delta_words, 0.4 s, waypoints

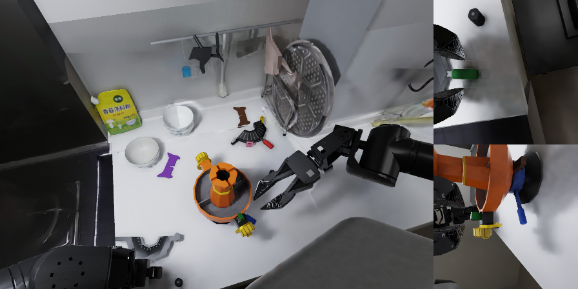R 115 602 229, -76 48 -45, 51 -1 -86, 26. L -195 743 80, -1 99 10, -100 -1 -2, 44. Camera 766, 0 83 56, 100 0 0

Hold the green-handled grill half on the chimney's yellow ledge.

R right 0 open 1 L down 7 away 1 tipaway 0 close 6
